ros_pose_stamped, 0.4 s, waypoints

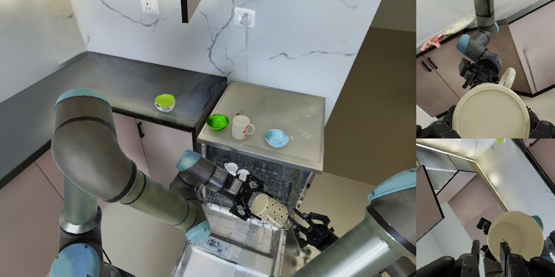R 396 -227 -539, 16 90 42, -56 43 -71, 27. L 378 -127 -518, 5 -89 -46, -89 17 -43, 77. Camera -83 -106 199, 68 26 -69, 36 -93 0
right_pose: {position: {x: 0.3956, y: -0.2266, z: -0.5389}, orientation: {x: -0.491, y: 0.225, z: 0.209, w: 0.815}}
right_gripper: {position: 0.0268}
left_pose: {position: {x: 0.3785, y: -0.1273, z: -0.5183}, orientation: {x: 0.454, y: -0.723, z: 0.456, w: 0.253}}
left_gripper: {position: 0.0775}

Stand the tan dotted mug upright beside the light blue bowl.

right_pose: {position: {x: 0.4059, y: -0.1924, z: -0.5256}, orientation: {x: -0.491, y: 0.228, z: 0.210, w: 0.814}}
right_gripper: {position: 0.0258}
left_pose: {position: {x: 0.3784, y: -0.1271, z: -0.5182}, orientation: {x: 0.454, y: -0.723, z: 0.456, w: 0.253}}
left_gripper: {position: 0.0368}
